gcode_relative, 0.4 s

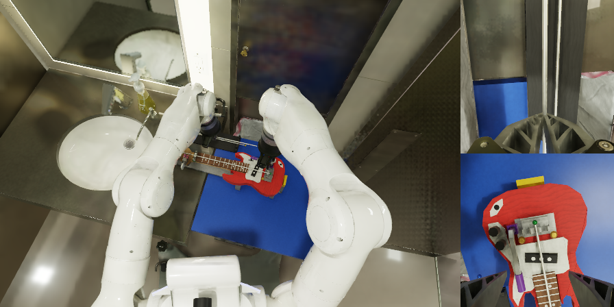R 451 -186 213, 0 0 -100, -90 44 0, 46. L 603 -11 98, 16 -16 -97, 95 -26 20, 2. Camera 40 -39 1083, 44 -2 -90, -2 -100 1

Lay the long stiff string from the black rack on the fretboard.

T1 G91 G1 X0.0 Y0.0 Z0.0 A0.0 B0.0 C0.0 S46.1
T2 G91 G1 X-52.3 Y-28.9 Z55.1 A0.9 B1.4 C-0.1 S0.0
